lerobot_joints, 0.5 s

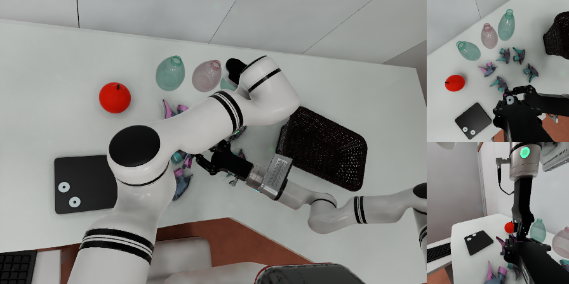R joints 34 83 -3 86 80 43 156, 333 -28 152, 55 78 -30, 82 -57 -1, 31. L joints -92 -115 -68 -45 -61 94 156, 338 -25 173, 0 0 -100, -57 -82 0, 25. Camera 158 207 861, 24 -35 -91, -10 -94 34
{"right_j1.pos": 34.1, "right_j2.pos": 82.8, "right_j3.pos": -2.6, "right_j4.pos": 85.8, "right_j5.pos": 80.4, "right_j6.pos": 43.0, "right_j7.pos": 156.2, "right_grip.pos": 50, "left_j1.pos": -91.6, "left_j2.pos": -115.1, "left_j3.pos": -67.6, "left_j4.pos": -45.0, "left_j5.pos": -60.7, "left_j6.pos": 93.9, "left_j7.pos": 155.8, "left_grip.pos": 40}

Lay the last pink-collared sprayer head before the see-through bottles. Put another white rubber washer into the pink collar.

{"right_j1.pos": 34.1, "right_j2.pos": 82.8, "right_j3.pos": -2.6, "right_j4.pos": 85.8, "right_j5.pos": 80.4, "right_j6.pos": 43.0, "right_j7.pos": 156.2, "right_grip.pos": 0, "left_j1.pos": -91.6, "left_j2.pos": -115.1, "left_j3.pos": -67.6, "left_j4.pos": -45.0, "left_j5.pos": -60.7, "left_j6.pos": 93.9, "left_j7.pos": 155.8, "left_grip.pos": 64}
